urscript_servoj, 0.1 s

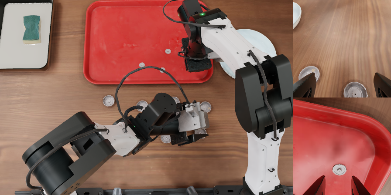R joints 19 126 95 -58 0 99, 395 -114 35, 1 0 -100, -99 -17 -1, 29. L joints -51 106 35 38 29 18, 202 -125 67, 10 -88 -46, -99 -11 -2, 65. Camera 17 29 913, 30 0 -95, -2 -100 0
servoj([0.3373, 2.2032, 1.6528, -1.0161, 0.0016, 1.7292]) # right
rq_move(178) # right
servoj([-0.8926, 1.8491, 0.6151, 0.6679, 0.4980, 0.3197]) # left
rq_move(83) # left

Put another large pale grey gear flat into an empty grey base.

servoj([0.3396, 2.2009, 1.6406, -1.0055, 0.0049, 1.7425]) # right
rq_move(176) # right
servoj([-0.9358, 1.8508, 0.5324, 0.7631, 0.4093, 0.2398]) # left
rq_move(82) # left
